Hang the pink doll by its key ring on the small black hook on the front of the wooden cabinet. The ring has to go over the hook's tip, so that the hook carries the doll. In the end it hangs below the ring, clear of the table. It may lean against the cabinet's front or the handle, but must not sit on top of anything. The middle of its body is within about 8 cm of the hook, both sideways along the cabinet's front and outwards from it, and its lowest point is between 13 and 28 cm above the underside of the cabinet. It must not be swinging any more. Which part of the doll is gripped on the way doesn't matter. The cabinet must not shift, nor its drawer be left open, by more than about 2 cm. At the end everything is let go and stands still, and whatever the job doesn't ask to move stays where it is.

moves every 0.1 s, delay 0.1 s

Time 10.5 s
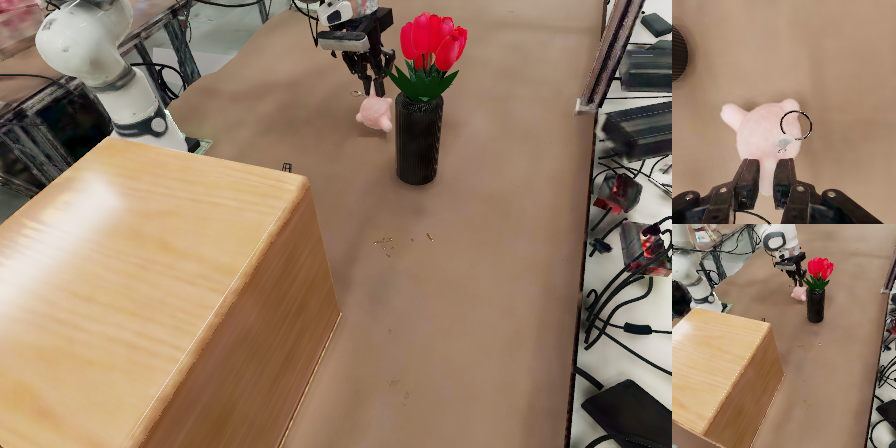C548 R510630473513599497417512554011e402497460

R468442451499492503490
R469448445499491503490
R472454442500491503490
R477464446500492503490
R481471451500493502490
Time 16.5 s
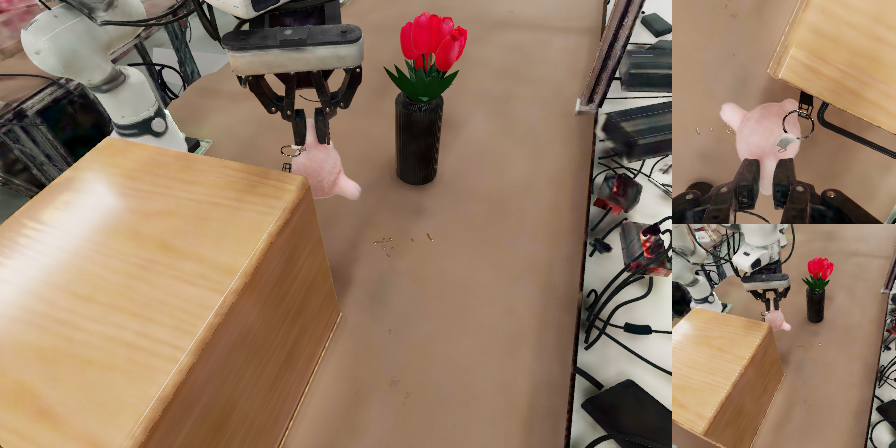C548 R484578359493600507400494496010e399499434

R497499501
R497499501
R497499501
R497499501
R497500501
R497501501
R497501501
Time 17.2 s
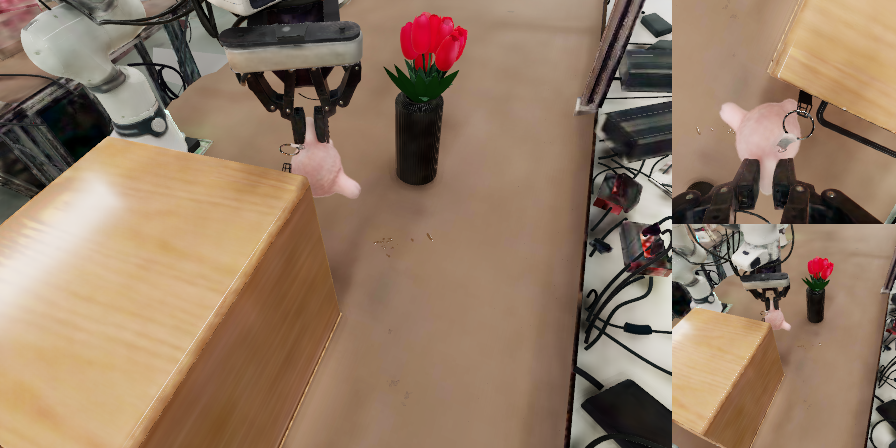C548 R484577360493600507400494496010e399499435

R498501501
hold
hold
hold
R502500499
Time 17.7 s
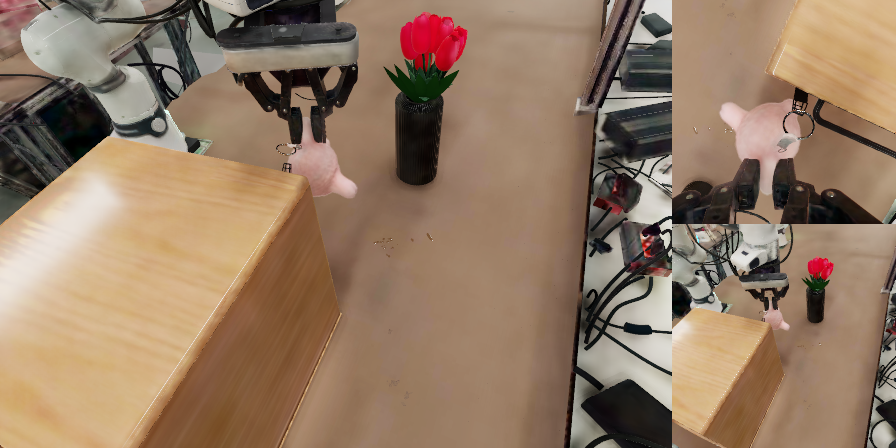C548 R483578360493599507400493496010e398499435

R502500499
R502501499
R501503498
R499506498
R498511497
R498515497
R497517496
R497517495
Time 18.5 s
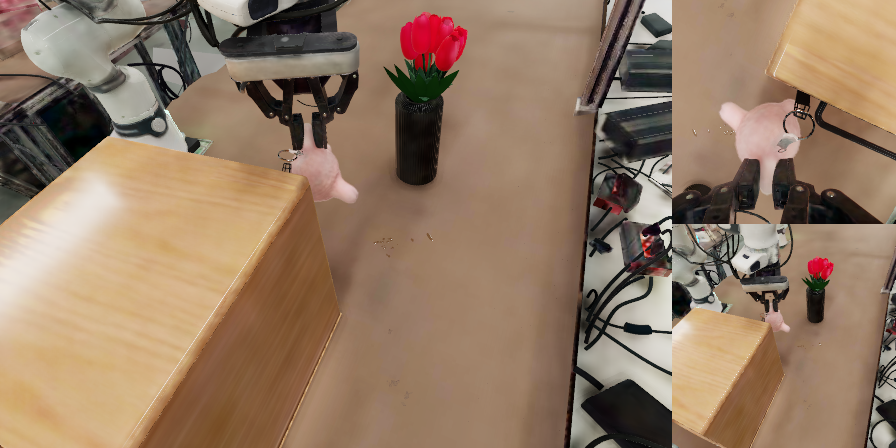C548 R483582360493600507400493496010e398499435

R497512495
R497511495
R498510494
R498511494
R498511494
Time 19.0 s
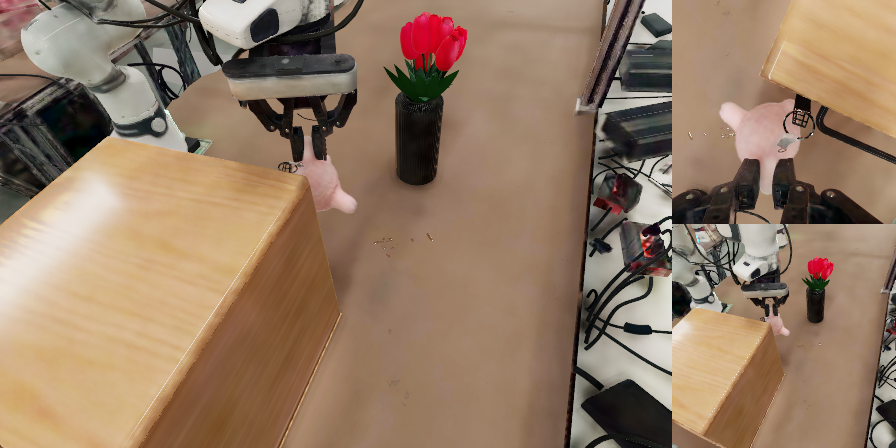C548 R482585359493600507400493496010e398499435

R498512494
R497513494
R497512495
R499509495
R499507497
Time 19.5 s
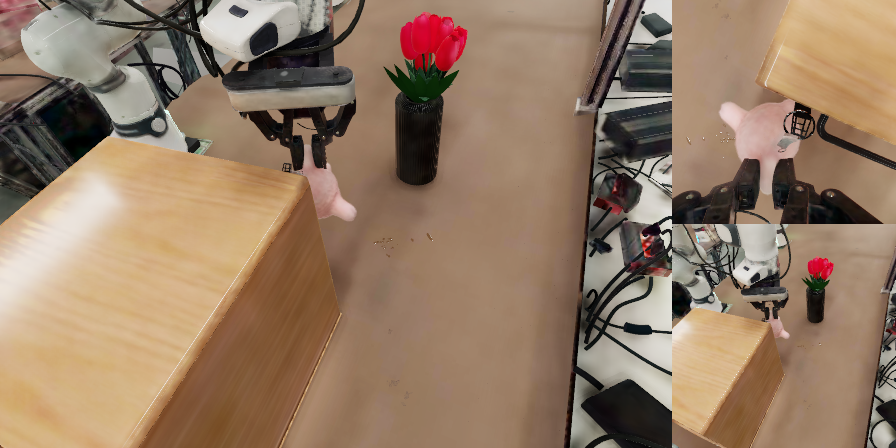C548 R482588358494600506400494497010e398499435

R499506497
R499505497
R499505497
R499505497
R500505497
R501504498
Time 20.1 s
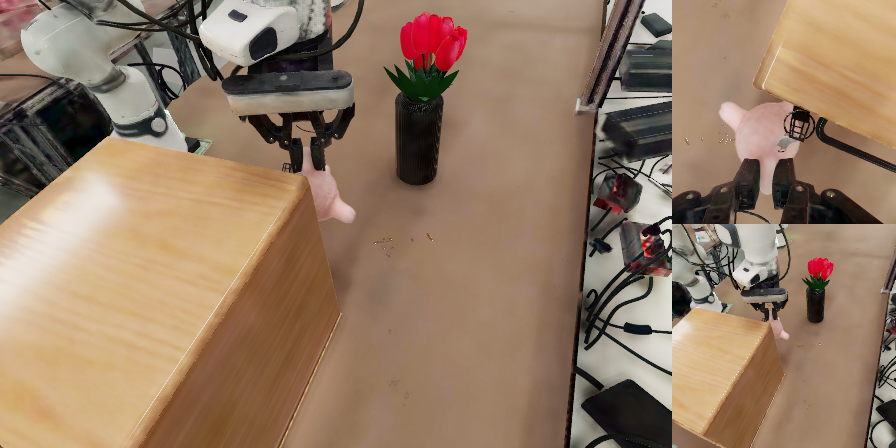C548 R481589357493600506400493496010e398499434

R502503499
R503501500
R503499501
R503498501
R503498501
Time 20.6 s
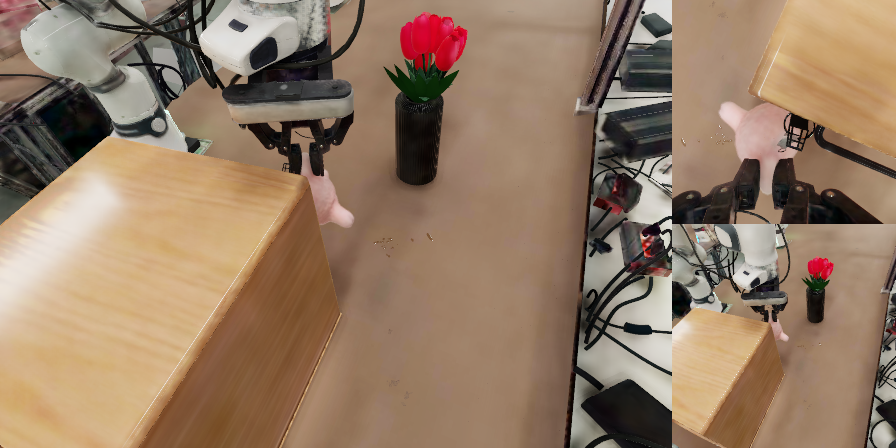C548 R481590357493600506400493496010e399499434

R503498501
R503498501
R503498501
R502498501
hold
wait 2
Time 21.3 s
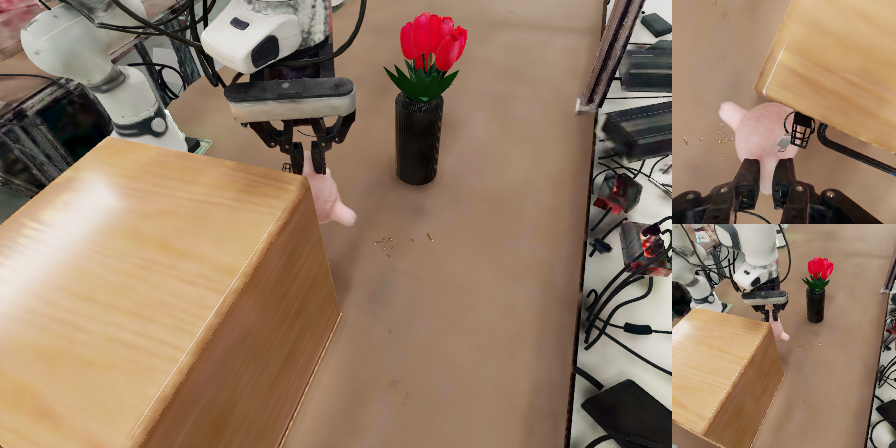C548 R481589357493600507400494496010e399499434

hold
hold
R500500500500499500529
R500500500500499500529
R500500499500499500529
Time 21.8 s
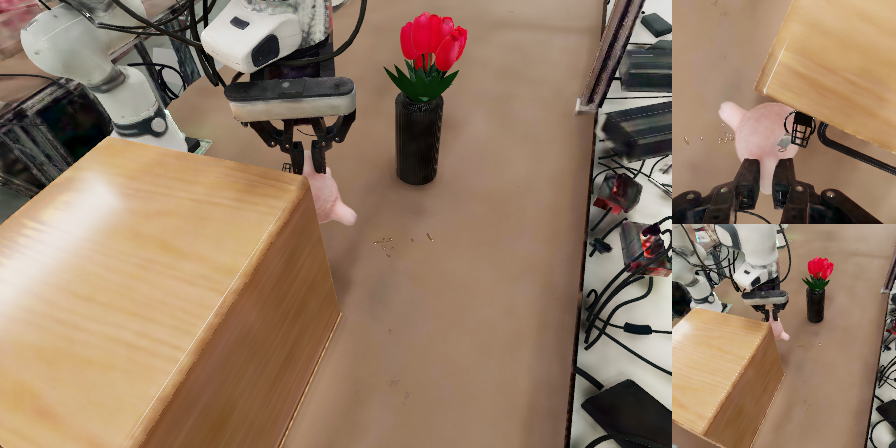C548 R481589358493600507400494496017e399499434

R500500499500499500522
R499500499500500500512
hold
hold
hold
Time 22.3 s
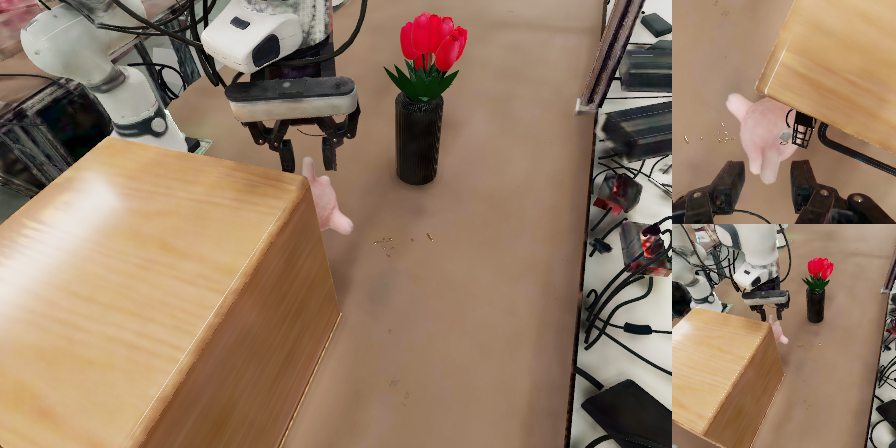C548 R481589357493600507400494495039e399499434

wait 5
R501490500
R502479500
R508464509499500499500
R514453518498500498500
R515460523497500497500
R512470525497501498500
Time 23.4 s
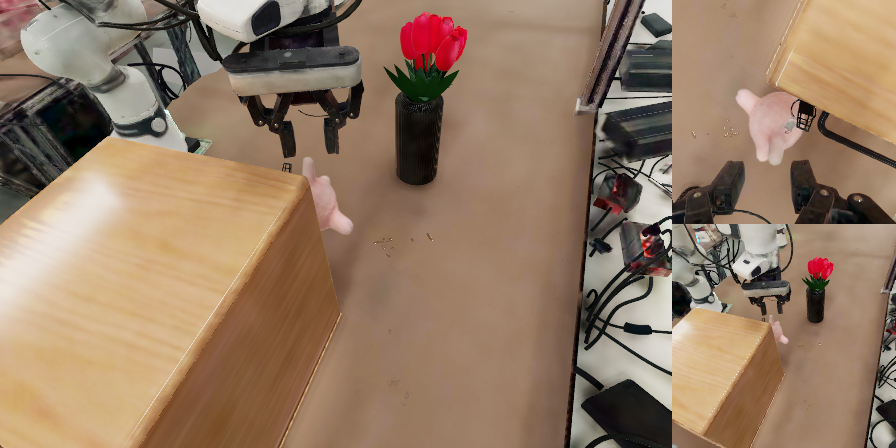C548 R485579360494600507400495493039e399499434

R506482523498502499500
R501489519498502500500
R499493515498503500500
R498494513498503500500
R497493514498503500500
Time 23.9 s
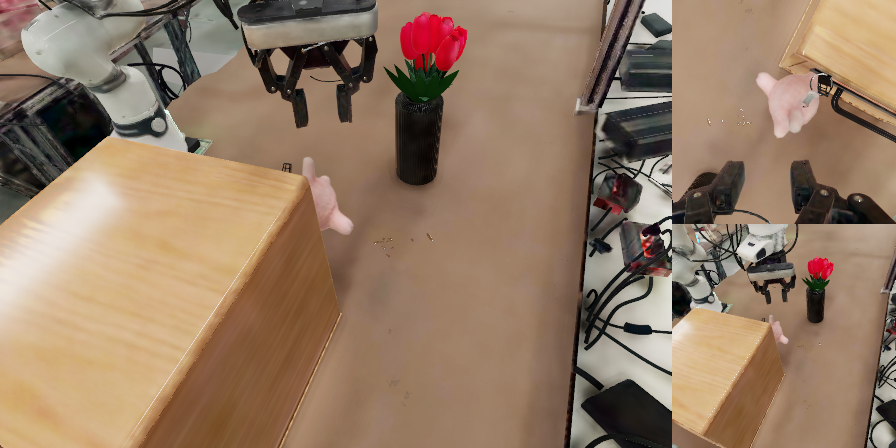C548 R489575365496600506400496493039e398498437

R497493514498503500500
R496493513498502500500
R495494511498502500500
R493496509498502500500
R492497508498503500500
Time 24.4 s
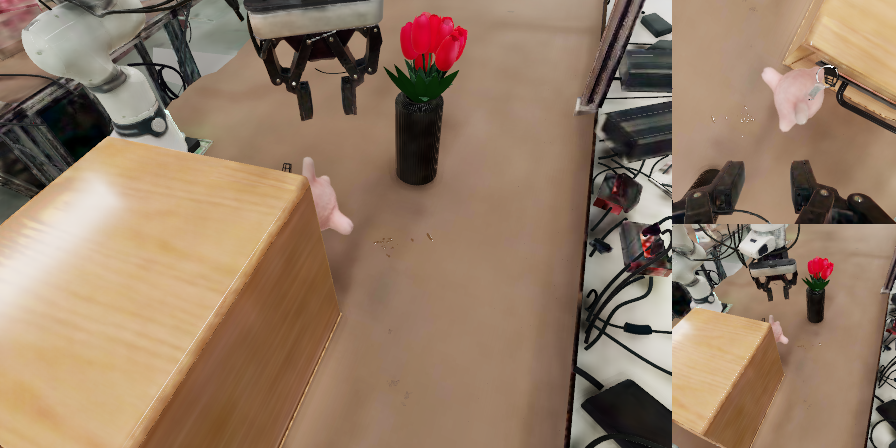C548 R490574367497600505400497493039e398497438

R492497508498503500500
R492497508498503500500
R492498507
R494499503
R495501499
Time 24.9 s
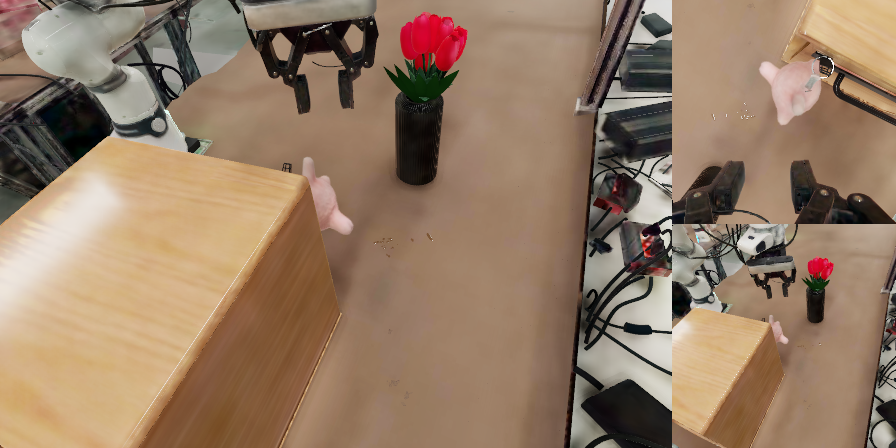C548 R489572370497600505400498495039e396496439

R497503497
R500503496
R501502496
R502501497
R502500498
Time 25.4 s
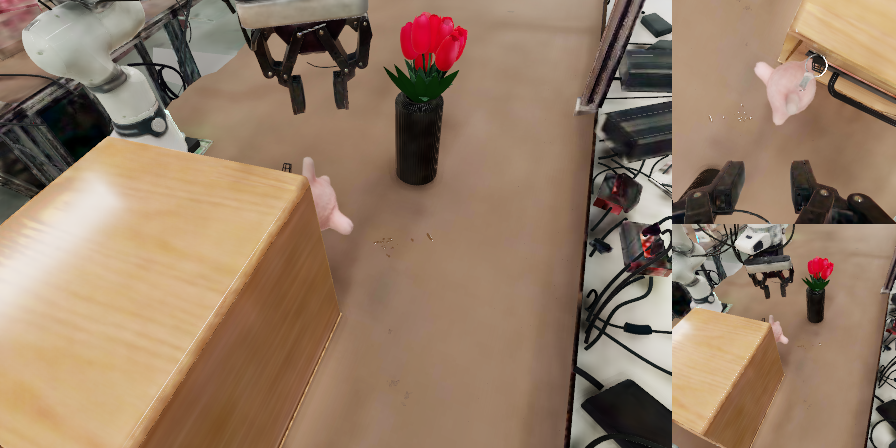C548 R487573369497600504400497496039e394495440

R502500498
R502500498
R502500498
R502500498
R502500498
R502500498
R502500498
R502500498
R502500498
R502500499
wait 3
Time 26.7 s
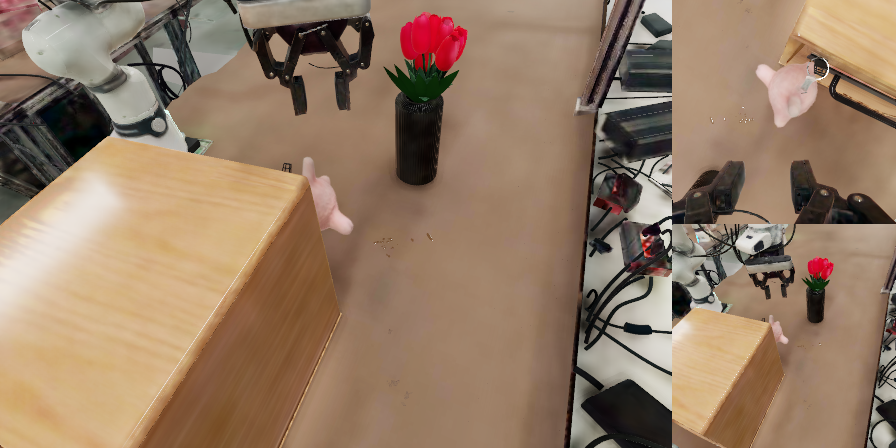C548 R488573369497600503400497496039e395496440

hold
hold
hold
hold
hold
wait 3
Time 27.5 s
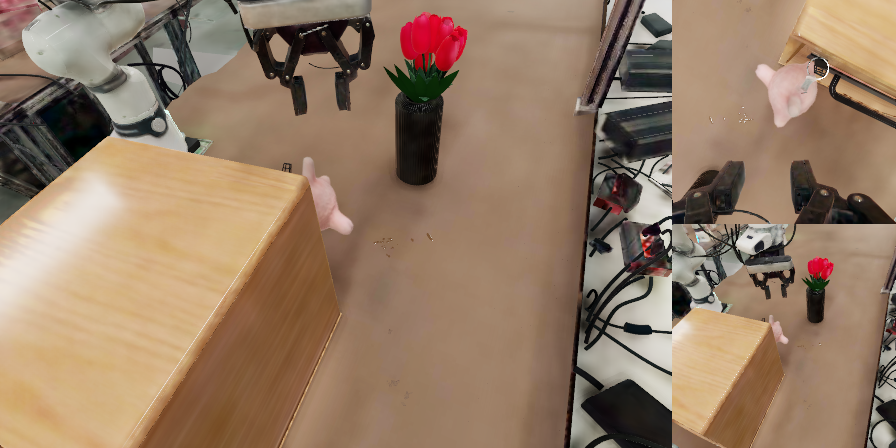C548 R488573369497600504400497496039e395496439

hold
hold
hold
hold
hold
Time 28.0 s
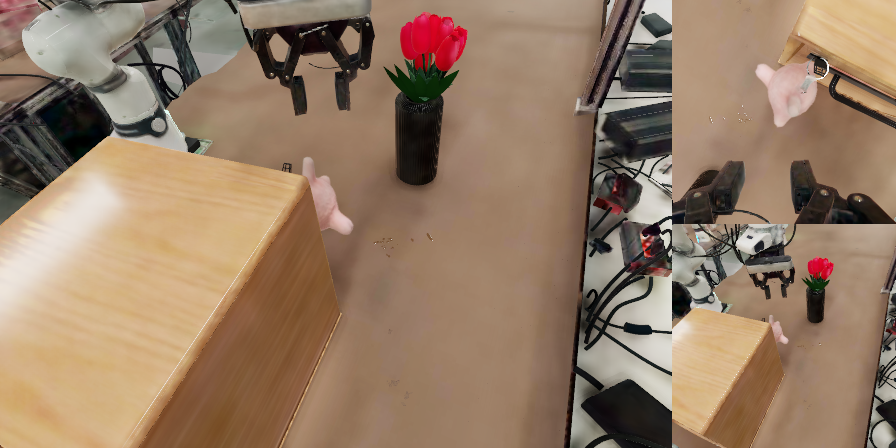C548 R488573369497600504400497496039e395496439

done
